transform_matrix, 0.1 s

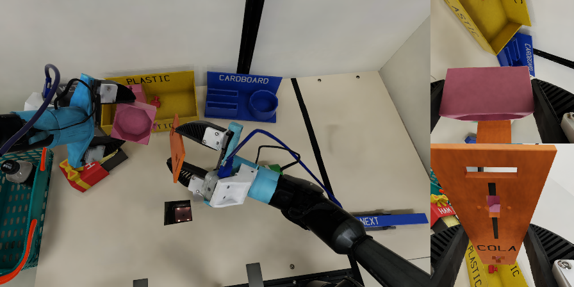R 316 -1 260, 54 84 -6, 63 -36 68, 56. L 396 107 251, 47 -52 -72, 61 -40 69, 77. Camera 114 -36 706, 41 -7 -91, -13 -99 2
right matrix: -0.553 0.632 0.544 0.316 0.407 -0.364 0.837 -0.001 0.727 0.684 -0.056 0.260; gripper: 0.056
left matrix: 0.640 0.609 0.468 0.396 0.757 -0.397 -0.519 0.107 -0.130 0.687 -0.715 0.251; gripper: 0.077

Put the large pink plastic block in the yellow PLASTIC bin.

right matrix: -0.529 0.640 0.558 0.321 0.422 -0.372 0.827 -0.004 0.736 0.672 -0.074 0.254; gripper: 0.016
left matrix: 0.640 0.612 0.464 0.397 0.756 -0.391 -0.526 0.106 -0.141 0.687 -0.713 0.252; gripper: 0.037
